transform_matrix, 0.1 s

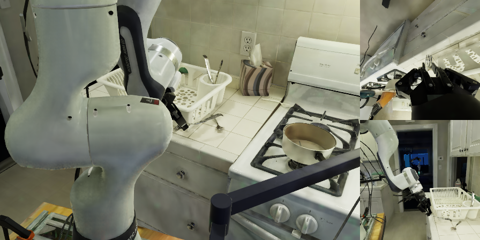R 470 -5 79, 35 -37 -86, 76 65 2, 24. Camera -368 -266 628, 81 26 -52, 30 -95 0
matrix: -0.553 0.758 0.346 0.470 0.659 0.652 -0.375 -0.005 -0.510 0.021 -0.860 0.079; gripper: 0.024

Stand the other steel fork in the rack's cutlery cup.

matrix: -0.480 0.830 0.283 0.447 0.756 0.555 -0.347 -0.028 -0.445 0.047 -0.894 0.144; gripper: 0.000
